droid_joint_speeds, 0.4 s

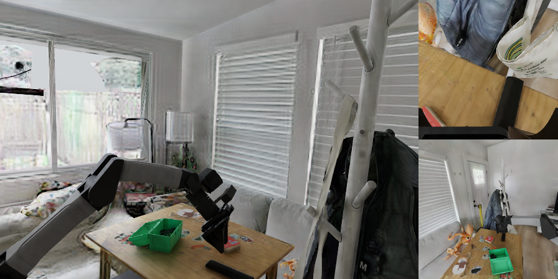R joints -6 140 127 -42 32 39, 567 -130 69, 42 -58 -70, -82 -58 -1, 56. Camera -14 -719 502, 65 75 -12, 76 -65 5

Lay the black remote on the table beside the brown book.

[-0.04, 0.39, 0.49, -0.44, 0.09, 0.29, 0.22]
